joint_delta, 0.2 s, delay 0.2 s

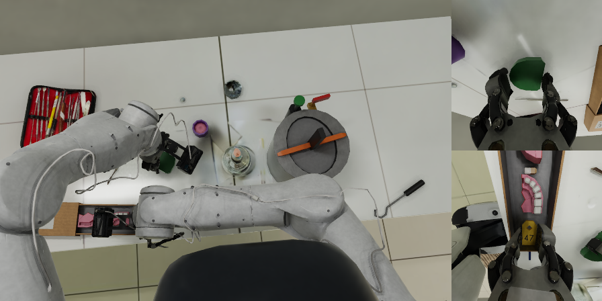R joints -22 -100 -7 -74 -28 5 64, 276 220 21, 3 35 -94, 99 -11 0, 28. L joints -21 -78 60 -77 43 -38 -1, 440 158 20, -4 -8 -100, -85 52 -1, 62. Camera 188 6 993, 26 -3 -97, -10 -100 0

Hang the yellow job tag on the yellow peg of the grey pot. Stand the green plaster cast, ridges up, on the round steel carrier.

R515627531286478608487489 L480511498475509500508490
